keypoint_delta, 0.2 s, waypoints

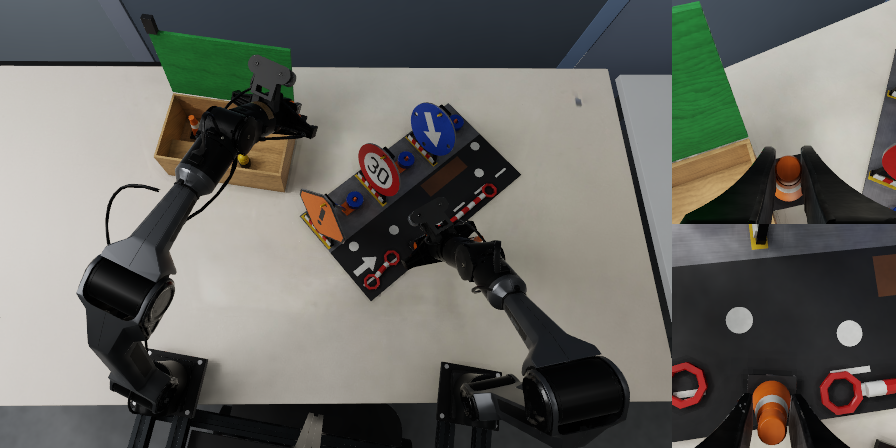R 201 915 254, -22 90 36, 87 1 50, 19. L -73 741 465, 37 68 63, 88 -4 -47, 15. Camera 970, 1 95 30, 100 -1 0

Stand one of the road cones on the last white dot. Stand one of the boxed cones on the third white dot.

R504474510514499512481498493 L535482485478501513504500497
